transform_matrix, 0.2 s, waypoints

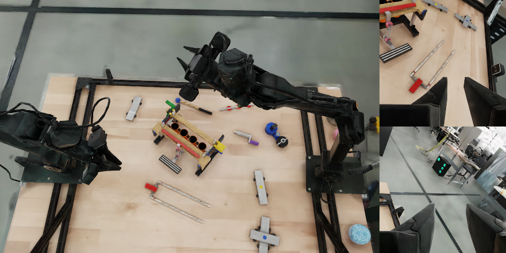R 187 47 447, 67 72 -17, 68 -50 54, 27. L -56 232 245, -19 -79 -58, -88 -13 45, 15. Camera -305 29 1070, 42 0 -91, 3 -100 2
right matrix: -0.302 0.679 0.669 0.187 0.476 -0.501 0.723 0.047 0.826 0.536 -0.172 0.447; gripper: 0.027
left matrix: 0.433 -0.882 -0.185 -0.056 -0.597 -0.127 -0.792 0.232 0.675 0.454 -0.581 0.245; gripper: 0.015

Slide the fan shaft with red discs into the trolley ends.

right matrix: -0.362 0.598 0.715 0.241 0.623 -0.415 0.663 0.011 0.693 0.686 -0.222 0.447
left gripper: 0.014
